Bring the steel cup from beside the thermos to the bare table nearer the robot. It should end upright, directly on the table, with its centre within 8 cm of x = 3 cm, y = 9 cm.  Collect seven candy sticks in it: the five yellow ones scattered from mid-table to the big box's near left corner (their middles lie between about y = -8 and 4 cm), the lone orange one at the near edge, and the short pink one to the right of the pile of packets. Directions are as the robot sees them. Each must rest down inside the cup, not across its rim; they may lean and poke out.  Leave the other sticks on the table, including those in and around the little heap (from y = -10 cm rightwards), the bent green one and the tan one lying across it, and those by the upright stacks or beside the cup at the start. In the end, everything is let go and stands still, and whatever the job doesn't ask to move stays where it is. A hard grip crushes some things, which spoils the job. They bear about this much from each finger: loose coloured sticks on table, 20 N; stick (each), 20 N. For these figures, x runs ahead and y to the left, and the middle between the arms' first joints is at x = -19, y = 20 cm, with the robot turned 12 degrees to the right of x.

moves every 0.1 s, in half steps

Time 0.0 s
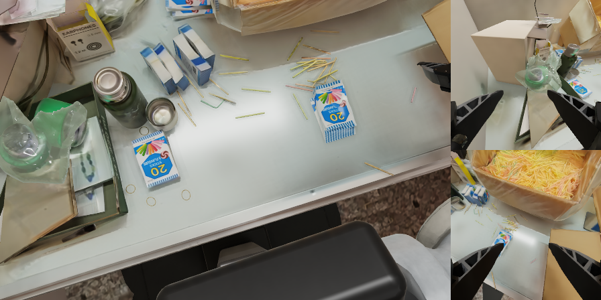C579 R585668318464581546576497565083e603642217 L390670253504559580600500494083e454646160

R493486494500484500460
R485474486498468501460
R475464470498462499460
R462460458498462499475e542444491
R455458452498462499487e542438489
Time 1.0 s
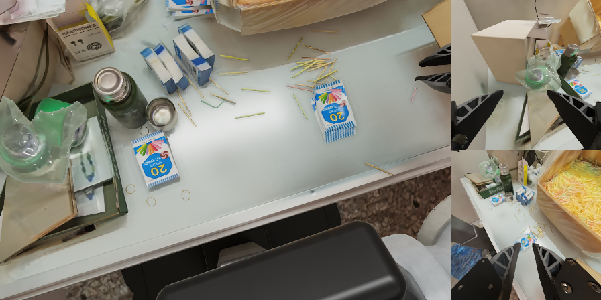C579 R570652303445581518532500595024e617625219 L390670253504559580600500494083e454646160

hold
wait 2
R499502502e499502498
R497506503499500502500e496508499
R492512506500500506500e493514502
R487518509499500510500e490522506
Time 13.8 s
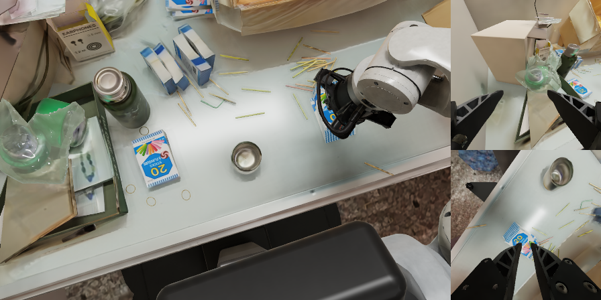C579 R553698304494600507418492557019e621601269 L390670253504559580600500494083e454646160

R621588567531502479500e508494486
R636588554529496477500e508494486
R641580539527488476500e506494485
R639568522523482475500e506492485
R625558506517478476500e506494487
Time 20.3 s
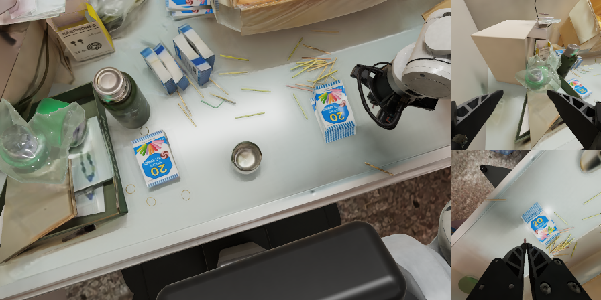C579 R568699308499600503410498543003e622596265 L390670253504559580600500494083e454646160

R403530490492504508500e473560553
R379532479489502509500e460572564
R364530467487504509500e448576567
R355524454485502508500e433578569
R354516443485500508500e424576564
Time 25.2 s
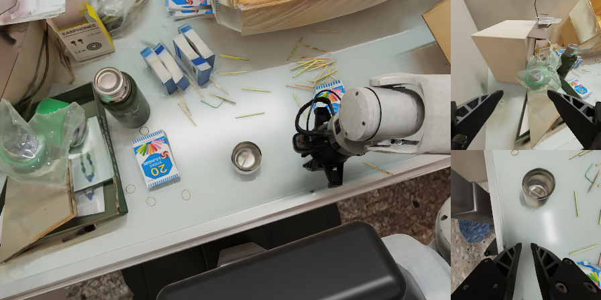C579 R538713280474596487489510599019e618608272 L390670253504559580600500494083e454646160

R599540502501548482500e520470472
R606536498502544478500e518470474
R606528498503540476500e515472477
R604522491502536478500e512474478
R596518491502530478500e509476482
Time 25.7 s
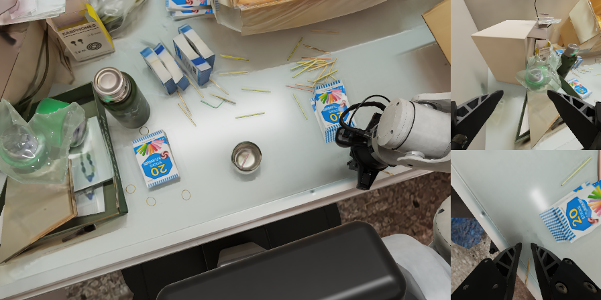C579 R566721281491600499532504595019e622601266 L390670253504559580600500494083e454646160

R582512487501524480500e508482486
R561506490502516486500e505486489
R538504490500510492500e504490493
R516502494e501496498
R505500497
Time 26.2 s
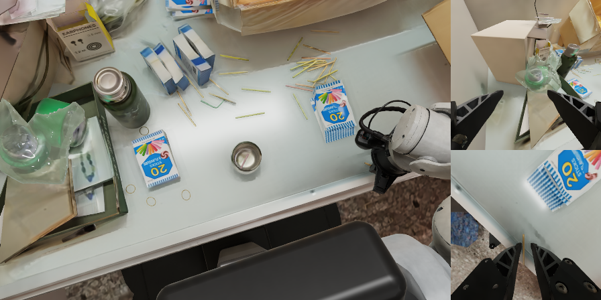C579 R577723280500600500542500591019e623598264 L390670253504559580600500494083e454646160

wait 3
R501502498
R499504498
R499506498
R497506497
R499506496
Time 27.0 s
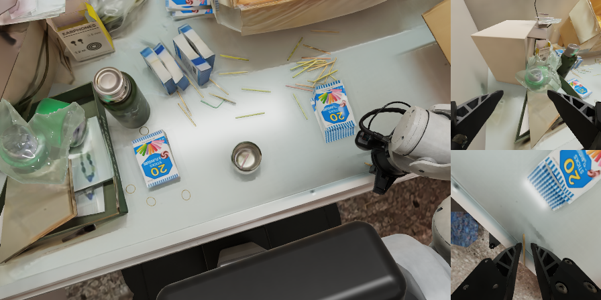C579 R577723279500600500543500590019e623598264 L390670253504559580600500494083e454646160

R499506496
R499504498
R498504499
R498504499
R498504499
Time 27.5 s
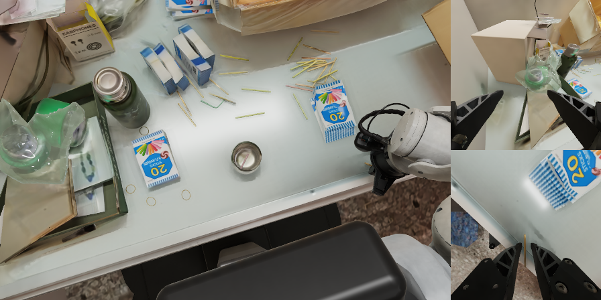C579 R577724279500600500543500590019e623599264 L390670253504559580600500494083e454646160

R498504499
R498504499
R500504500
R500504500
R500500500
hold
R500498500
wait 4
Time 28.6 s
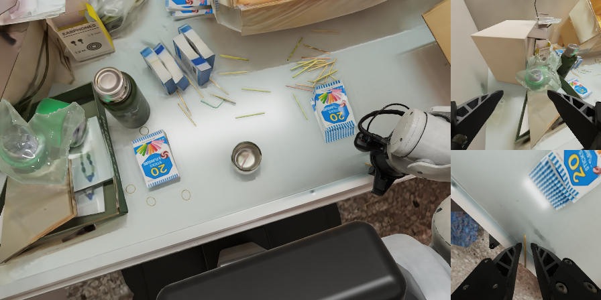C579 R577725279500600500543500590019e623599264 L390670253504559580600500494083e454646160

R500502500500500500486
R500502500500500500486
R499502502500500500494
hold
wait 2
R492488500500494506500
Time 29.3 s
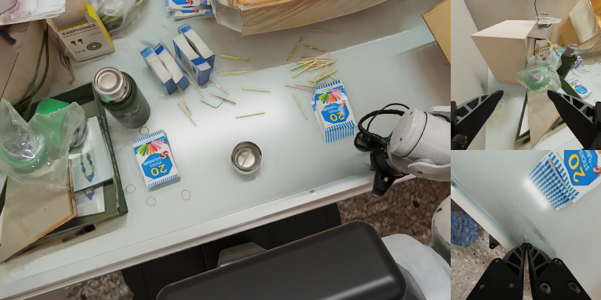C579 R577724279499600500542500591003e623599264 L390670253504559580600500494083e454646160

R483474502499488510500
R463460504498482516500
R446456506498476522500
R436454507499474525500
R432454506499474525500
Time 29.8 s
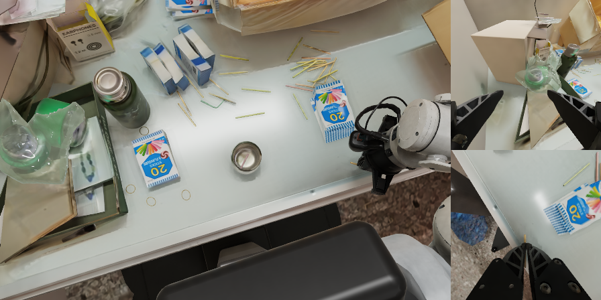C579 R565715278482598495522509597003e624594261 L390670253504559580600500494083e454646160

R427454509499472525500
R429454509500474523500
R429454509500474523500
R428454507497472524500
R425454508497472524500
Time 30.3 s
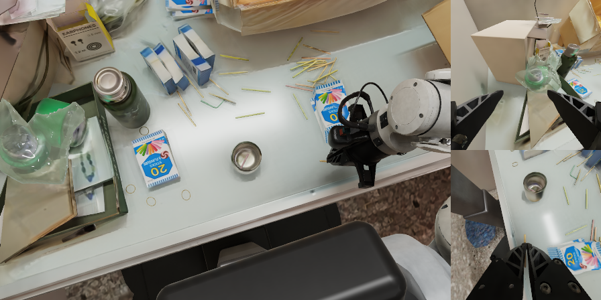C579 R548704279465593487497513599003e624594262 L390670253504559580600500494083e454646160

R427454509499474525500
R427454509499474525500
R429456509499474525500
R426456511499474525500
R429456509499474525500
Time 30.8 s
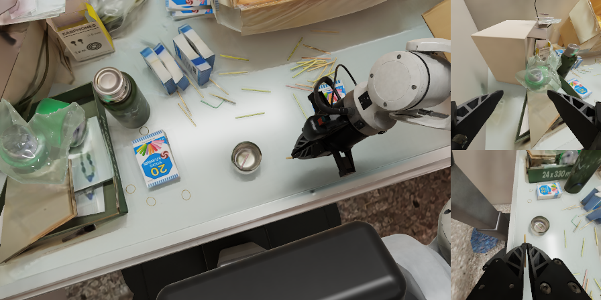C579 R528691280449581473468512594003e621600268 L390670253504559580600500494083e454646160

R429454509499472525500
R429454509500474523500
R427454509499474525500
R428454507497474524500
R442462509498476522500
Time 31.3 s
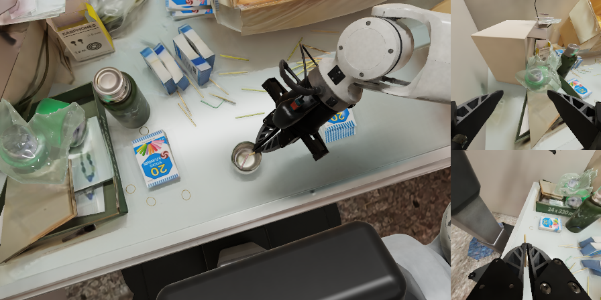C579 R510680280441569457444504583003e615608277 L390670253504559580600500494083e454646160

R452470508499478520500
R475486508499490510500
R490494506
hold
hold
R496528505e493512504
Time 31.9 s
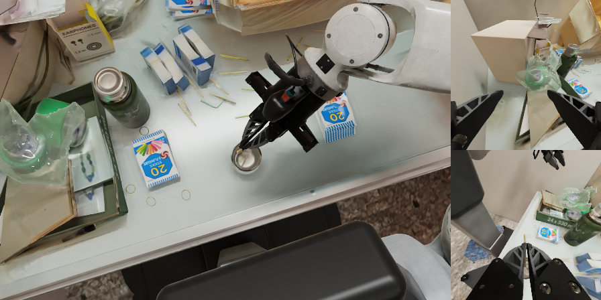C579 R505678281440565453438500578003e611612281 L390670253504559580600500494083e454646160

R495594511e476538512
R500650500e465560513
R508634486e472552505
R508566486e487526501
R504516495
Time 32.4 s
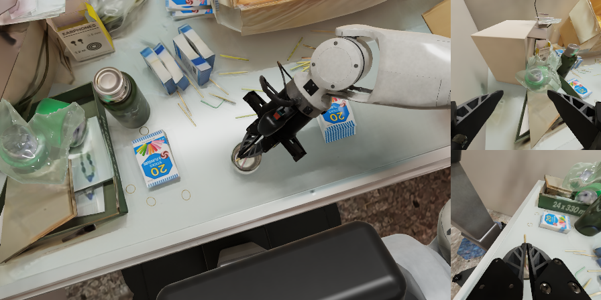C579 R506701281440565453438500579003e606621283 L390670253504559580600500494083e454646160

hold
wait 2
R499524502e491512502
R499568502e476532504
R501580496e474536503
R504546493e485520500
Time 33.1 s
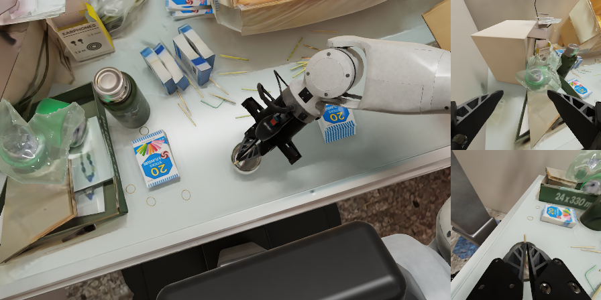C579 R505711281440564453438500578003e603625283 L390670253504559580600500494083e454646160

R502512499
hold
hold
hold
R500498500500500500517
R500494500500500500517
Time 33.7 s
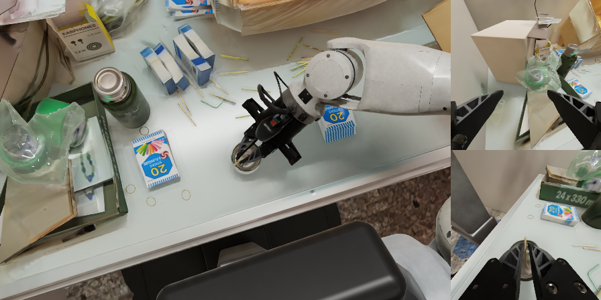C579 R505712281440564453438500579014e603625283 L390670253504559580600500494083e454646160

R500484500505504491510
R502474501509510482500
R501448534509510484500
R507428566508508486500
R506434583510510486500
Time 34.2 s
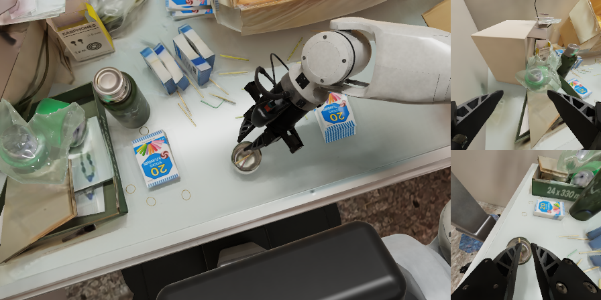C579 R507702289447575461445504583019e605620284 L390670253504559580600500494083e454646160

R505448572508508488500
R503472540504504495500
R500490516
hold
hold
R494504500499504498500e495502505
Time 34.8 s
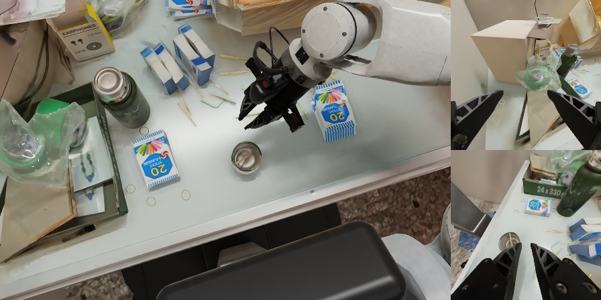C579 R507697296449578465448504585019e604617286 L390670253504559580600500494083e454646160

R473512501497512497500e484504514
R450524501496520493500e465508530
R446540502496524484500e450508540
R451554503499526475500e435504548
R473568509504526464500e425496552
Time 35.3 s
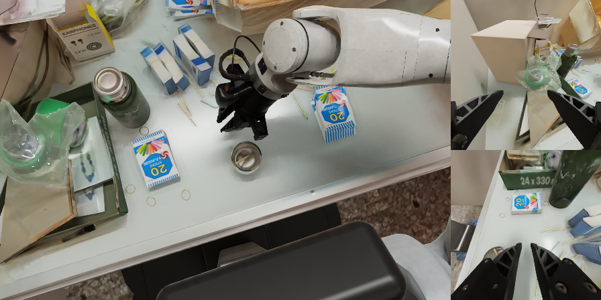C579 R496707297454585474469512594019e593618294 L390670253504559580600500494083e454646160

R502574515512520456500e421486553
R534572528520514450500e420478549
R556558538525508447500e424474541
R566540547528504452500e435472532
R558522545523500461500e450476524
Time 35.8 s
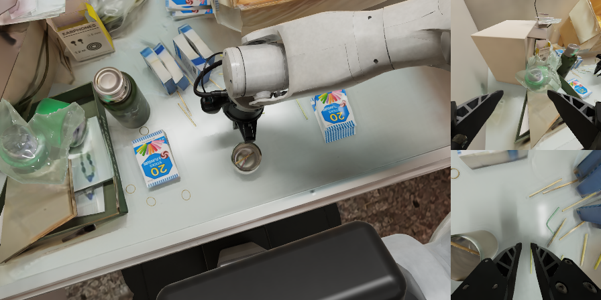C579 R507722305493600495484504599019e576614305 L390670253504559580600500494083e454646160

R539508532515500475500e470484512
R515502514507500491500e488492505
R505500504
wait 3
R500502500
R500504500
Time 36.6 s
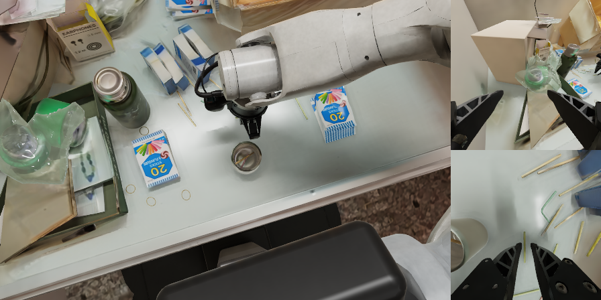C579 R510723308500600500484500599019e572612306 L390670253504559580600500494083e454646160

R501506498
R501506498e481482509
R501508496e476478510
R502504507
R501504502
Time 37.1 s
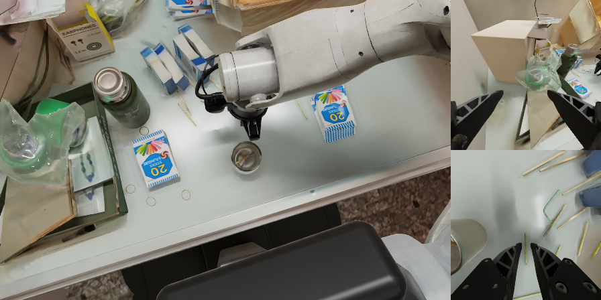C579 R510724307500600500484500599019e569610307 L390670253504559580600500494083e454646160

R499502502
R500504500e481482507
R500504500e477478508
R502502507
R501504504
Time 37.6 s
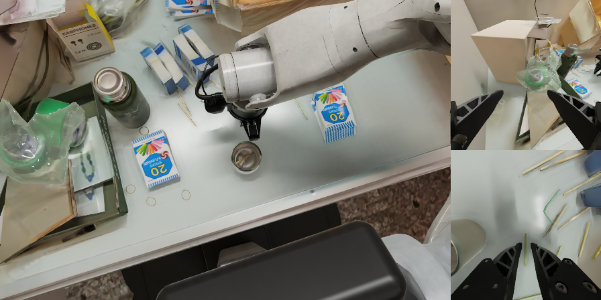C579 R510725308500600500484500599019e566607308 L390670253504559580600500494083e454646160

R500504500
R500500500
hold
R500498500
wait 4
R502502501500500500486
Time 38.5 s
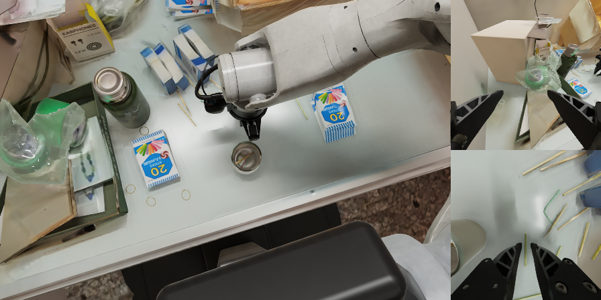C579 R510725307500600500484500599015e566607308 L390670253504559580600500494083e454646160

R500504500500500500486
R500502500500500500494
Re491492504
Re491492504
hold
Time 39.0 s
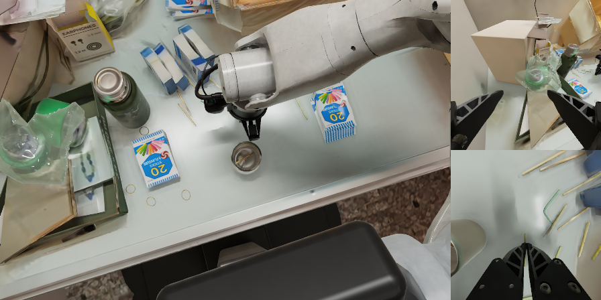C579 R510725308500600500484500599003e565606309 L390670253504559580600500494083e454646160

R500490500496496505500
R501478498494492513500
R500462500492488521500
R499454496488484528500
R499448489488484530500
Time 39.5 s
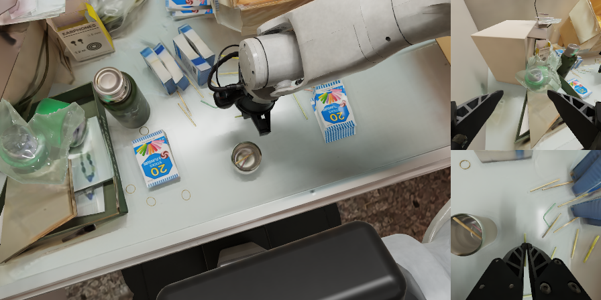C579 R509717306483598491473504596003e574599308 L390670253504559580600500494083e454646160

R500448479486484527500
R495454465486484527500
R494460461488484530500
R496464453488484530500
R497468451486484529500
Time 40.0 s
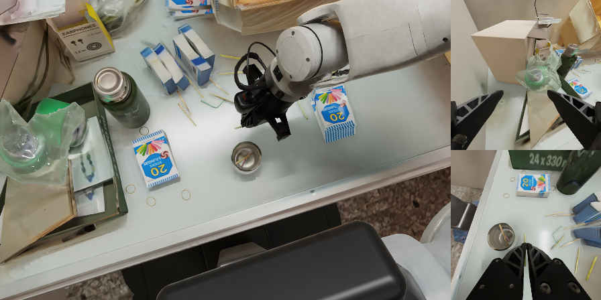C579 R508706297460588475457505590003e587594303 L390670253504559580600500494083e454646160

R495468451486482529500
R494468453486482529500
R493468450486484529500
R495470449486484527500
R498476456487484525500
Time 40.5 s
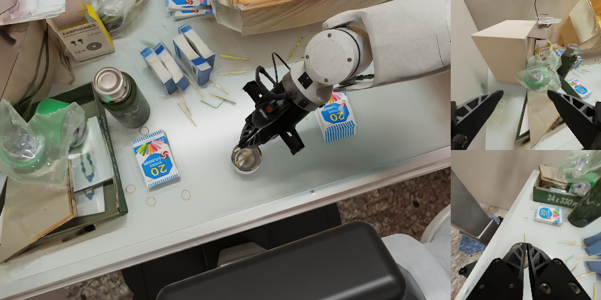C579 R506698285445573459443502582003e594594299 L390670253504559580600500494083e454646160

R497482466489486524500
R500492484494494513500
R502498494
R500500500
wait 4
R499534502e483518510
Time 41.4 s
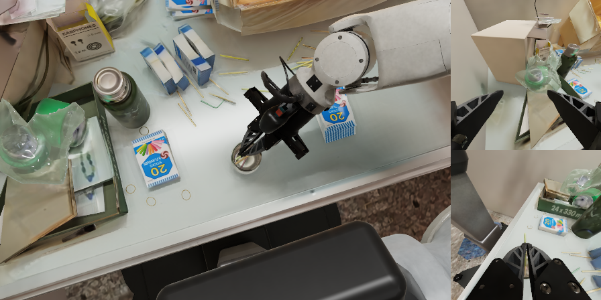C579 R506697281440564453438499578003e595597299 L390670253504559580600500494083e454646160

R499596502e454556523
R501612496e449568519
R505564491e473540509
R501516498
hold
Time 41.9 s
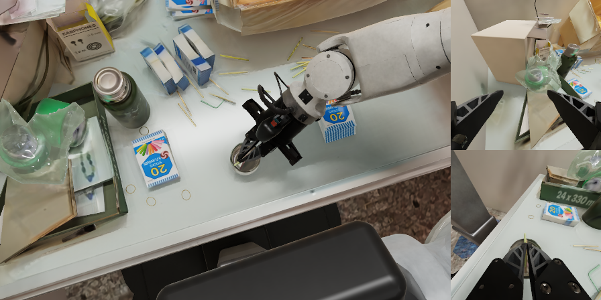C579 R506712281440564452438500578003e588606302 L390670253504559580600500494083e454646160

hold
hold
R499498502500500500517
R500494500500500500517
R499484502502510494510
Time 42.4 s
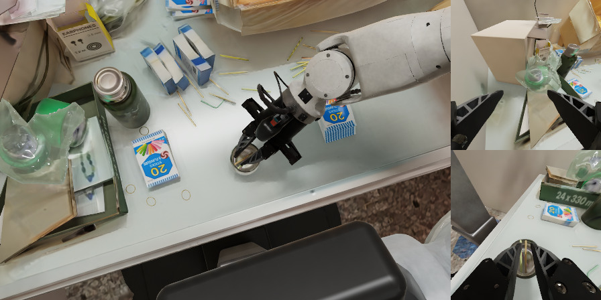C579 R505712281440565454439500579019e589605302 L390670253504559580600500494083e454646160

R502474501504518487500
R503460513503518488500
R503450528503516490500
R506460537503514490500
R505468535502512492500
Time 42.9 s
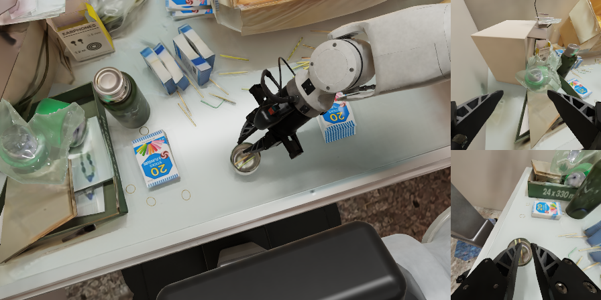C579 R507703287441573464452504588019e595597299 L390670253504559580600500494083e454646160

R502484521501508496500
R500492506
hold
hold
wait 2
R499506512503504497500e498502501
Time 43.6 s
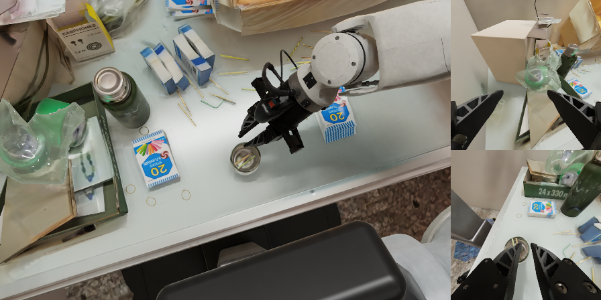C579 R507702289441574466454504589019e596597298 L390670253504559580600500494083e454646160

R496524545505520489500e490508508
R494546581508536479500e478516513
R504562605510546472500e470524517
R515566610511552468500e469528516
R527566599510550463500e467532516
